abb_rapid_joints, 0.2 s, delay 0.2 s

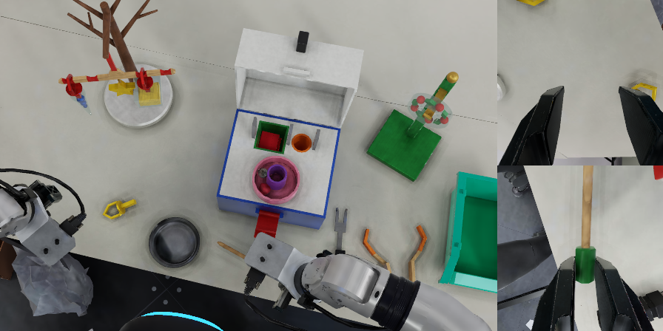R joints -75 -68 65 -37 86 70 -4, 190 -92 49, 7 27 -96, 95 -32 -2, 13. L joints -87 110 -97 -14 17 -19 -40, 233 296 82, 31 5 -95, -74 64 -21, 43. Camera 74 -52 946, 30 6 -95, 18 -98 0
T_ROB_R: MoveAbsJ [-75.3,-68.3,65.1,-37.0,85.5,69.8,-4.2], vmax, fine, tool0;
T_ROB_R: g_MoveTo 12.9;
T_ROB_L: MoveAbsJ [-87.1,110.4,-97.4,-14.4,17.3,-19.3,-39.8], vmax, fine, tool0;
T_ROB_L: g_MoveTo 42.6;

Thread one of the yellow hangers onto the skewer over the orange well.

T_ROB_R: g_MoveTo 0.0;
T_ROB_L: MoveAbsJ [-84.5,116.1,-99.0,-10.1,43.7,-32.7,-20.3], vmax, fine, tool0;
T_ROB_L: g_MoveTo 43.7;
